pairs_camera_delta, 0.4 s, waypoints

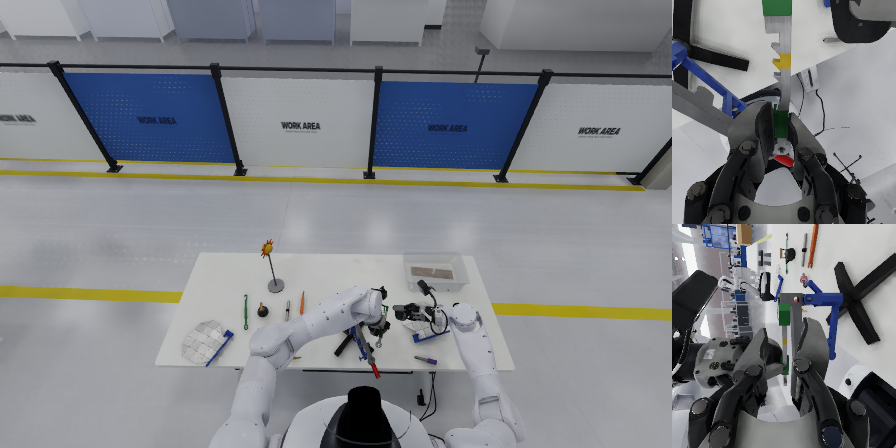R 233 331 1203, -90 -2 43, 33 60 73, 31. L 169 397 1166, 33 61 72, 90 2 -43, 13. Camera 1323, 0 -70 -71

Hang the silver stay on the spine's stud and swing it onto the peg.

R: position x=-35 y=-1 z=+16 rotation rx=+0.3 ry=-1.4 rz=+0.4 grip=+1 | L: position x=+0 y=+0 z=+0 rotation rx=+0.0 ry=-0.1 rz=-0.1 grip=-13
